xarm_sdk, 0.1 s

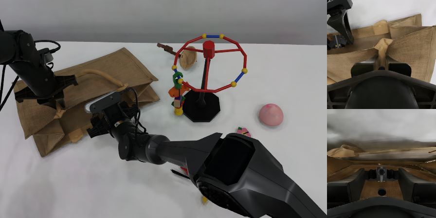R 410 193 56, 72 51 -47, -58 82 0, 55. L 392 302 117, 7 -3 -100, -35 93 -5, 11. Camera 4 1 698, 54 4 -84, 3 -100 -2
right.set_servo_cartesian([410.4, 193.2, 55.7, 179.6, 62.3, -145.2])
right.set_gripper_position(466)
left.set_servo_cartesian([391.9, 302.1, 116.7, -176.9, 3.2, -159.2])
left.set_gripper_position(97)

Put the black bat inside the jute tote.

right.set_servo_cartesian([438.8, 206.4, 48.0, 179.3, 61.8, -145.8])
right.set_gripper_position(122)
left.set_servo_cartesian([392.1, 302.2, 116.7, -176.8, 3.2, -159.1])
left.set_gripper_position(0)
